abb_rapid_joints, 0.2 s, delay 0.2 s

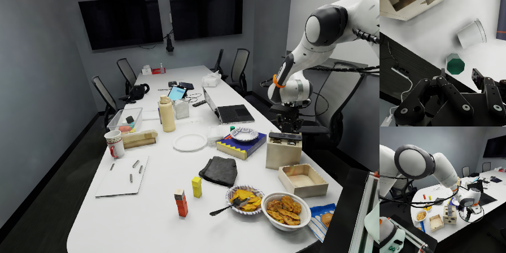R joints -38 48 -10 -99 11 147 42, 443 -488 69, -1 -2 -100, 99 -14 0, 55. Camera 109 562 630, 66 -62 -43, -72 -69 -10
MoveAbsJ [-37.5,48.2,-10.3,-99.1,10.7,147.3,42.5], vmax, fine, tool0;
g_MoveTo 54.6;

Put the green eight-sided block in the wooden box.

MoveAbsJ [-38.5,48.4,-9.5,-98.9,11.5,146.8,41.0], vmax, fine, tool0;
g_MoveTo 54.3;
